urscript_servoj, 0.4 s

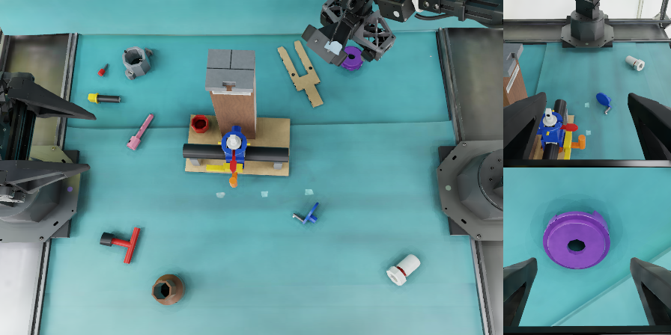R joints -47 18 12 -7 62 -88, 308 -204 60, 6 -8 -99, 71 70 -1, 67. L joints 1 -65 53 -5 20 4, -2 214 349, -2 -99 -17, -100 2 0, 59. Camera -158 -3 784, 26 2 -96, 0 -100 -2
servoj([-0.8204, 0.3098, 0.2010, -0.1152, 1.0793, -1.5328]) # right
rq_move(1) # right
servoj([0.0139, -1.1357, 0.9275, -0.0927, 0.3515, 0.0782]) # left
rq_move(30) # left

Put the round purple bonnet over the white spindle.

servoj([-0.8298, 0.3330, 0.2812, -0.1371, 0.9717, -1.5106]) # right
rq_move(0) # right
servoj([0.0157, -1.1357, 0.9275, -0.0953, 0.3537, 0.0805]) # left
rq_move(28) # left
